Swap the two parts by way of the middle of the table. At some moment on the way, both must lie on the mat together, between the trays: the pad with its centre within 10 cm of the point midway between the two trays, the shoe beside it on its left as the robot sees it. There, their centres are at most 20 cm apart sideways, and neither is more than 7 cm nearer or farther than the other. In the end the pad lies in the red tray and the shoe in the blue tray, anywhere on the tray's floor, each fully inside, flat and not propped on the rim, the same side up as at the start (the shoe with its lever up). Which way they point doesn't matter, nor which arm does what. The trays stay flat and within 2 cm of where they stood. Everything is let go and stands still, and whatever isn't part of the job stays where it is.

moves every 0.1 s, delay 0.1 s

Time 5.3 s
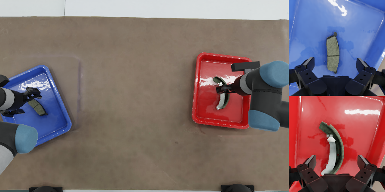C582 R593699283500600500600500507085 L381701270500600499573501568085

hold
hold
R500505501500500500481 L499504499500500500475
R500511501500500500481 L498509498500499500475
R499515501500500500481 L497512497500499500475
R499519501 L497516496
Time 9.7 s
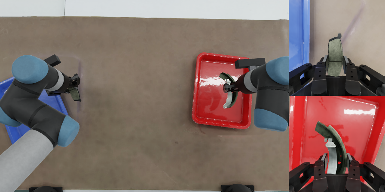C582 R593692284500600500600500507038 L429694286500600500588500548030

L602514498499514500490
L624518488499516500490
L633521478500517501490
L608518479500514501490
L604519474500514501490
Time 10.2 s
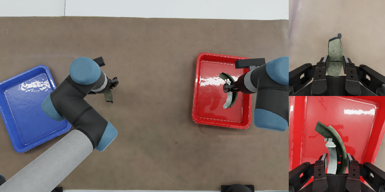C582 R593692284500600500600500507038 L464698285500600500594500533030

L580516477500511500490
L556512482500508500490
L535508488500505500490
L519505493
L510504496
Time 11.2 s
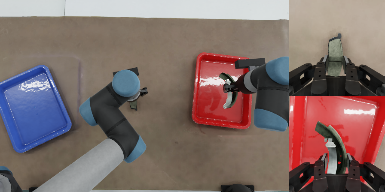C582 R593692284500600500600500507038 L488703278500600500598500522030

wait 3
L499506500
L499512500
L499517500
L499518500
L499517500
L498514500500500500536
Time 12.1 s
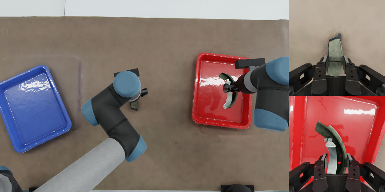C582 R593692284500600500600500507038 L489706278500600500598500522030

L498512499500500500536
L498509499500500500536
L498506499500500501536
L498495499500500501529
L498485499499500501515
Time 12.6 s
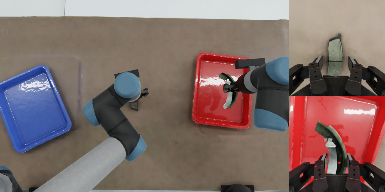C582 R593692284500600500600500507038 L489709278500600500598500522058

L499462499
L499442500
L500447500
L499459500
L499474500
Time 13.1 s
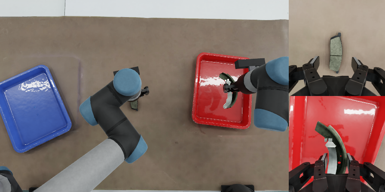C582 R593692284500600500600500507038 L489701278499600499598502522067

L499485500
L499491500
L499494500
L499496501
L499498501
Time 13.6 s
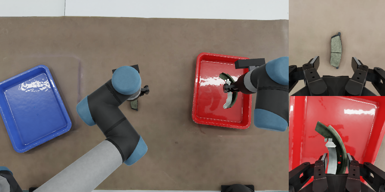C582 R593692284500600500600500507038 L489694278499600499598501522067

hold
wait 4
L488500503
L453497510
L404494515
L353492514
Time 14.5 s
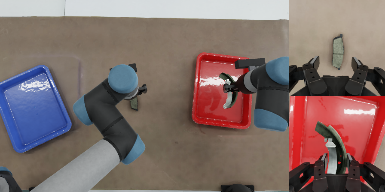C582 R593692284500600500600500507038 L487694279499600500598501522067

L370494510
L343495498
L383497494
L363499481
L397500482
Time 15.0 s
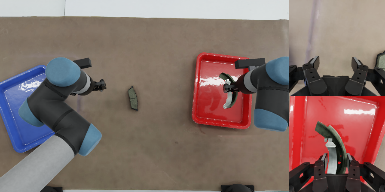C582 R593692284500600500600500507038 L444691283499600499598501522067

L383502469
L385504462
L400505462
L428504470
L456503479
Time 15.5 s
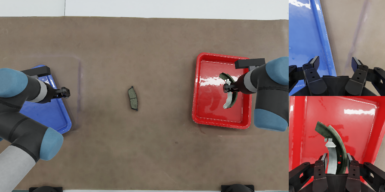C582 R593692284500600500600500507038 L410692275499600500598501522067

L476502488
L488502493
L494501496
L497501498
L499501499
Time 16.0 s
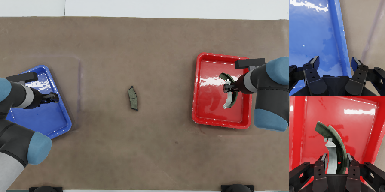C582 R593692284500600500600500507038 L402692271499600500598501522067

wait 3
R495499503
R480498513
R456497527
R424497541
R388498551
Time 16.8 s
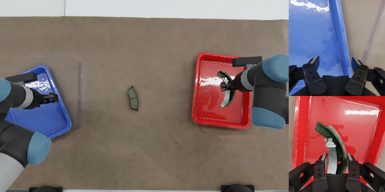C582 R588691286500600500600500507038 L402692271499600499598501522067

R403499542
R374501540
R403502527
R370505523
R398505515
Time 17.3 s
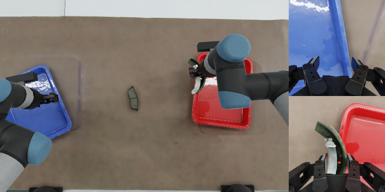C582 R557691299500600500600500507038 L402692271499600499598501522067

R361509508
R391508503
R355513490
R387511489
R355516473
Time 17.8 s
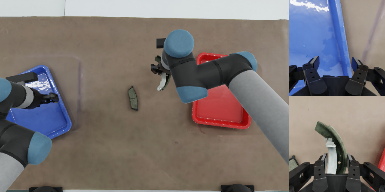C582 R520692302500600500600500507038 L402692271499600499598501522067

R389514475
R364518458
R397515465
R379519449
R410515459
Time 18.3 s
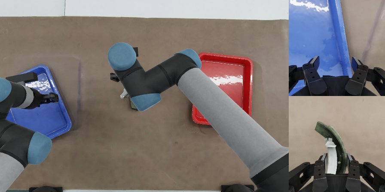C582 R483696294500600500600500507038 L402692271499600499598501522067

R401518448
R406518444
R420516449
R442513462
R465509476
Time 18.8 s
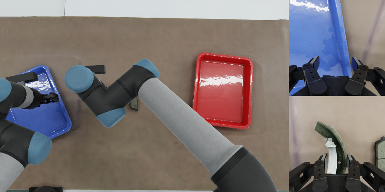C582 R454700279500600500600500507038 L402692271499600499598501522067

R481506487
R491505494
R496504497
R498503499
R499503500
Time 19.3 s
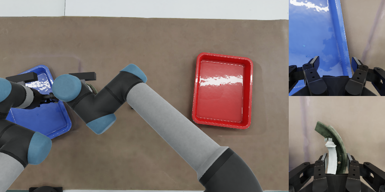C582 R448702275500600500600500507038 L402692271499600499598501522067

R500502500
hold
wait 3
R500505501
R500511501
R500517501
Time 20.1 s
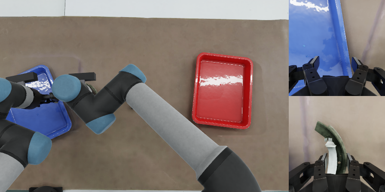C582 R447703274501600500600499507038 L402692271499600499598501522067

R501522500
R501519500
R501517500
R501515500
R501513500500500500528
